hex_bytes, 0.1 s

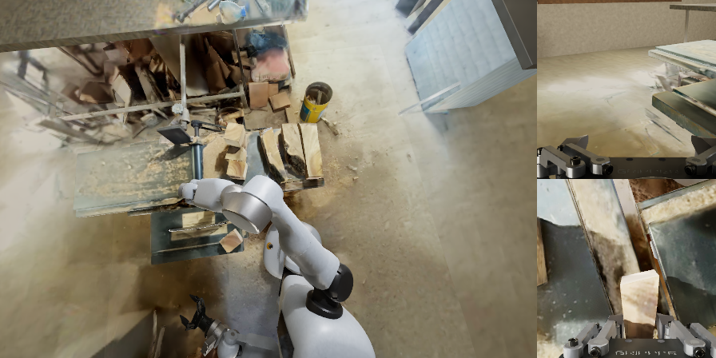R -282 884 42, 0 100 -1, -19 -1 -98, 31. L -432 870 -519, -88 29 38, 39 0 92, 102. Camera 968, 0 99 16, 100 0 0

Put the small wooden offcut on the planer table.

79D77B7F87F57FE793FFF800800800800800800000
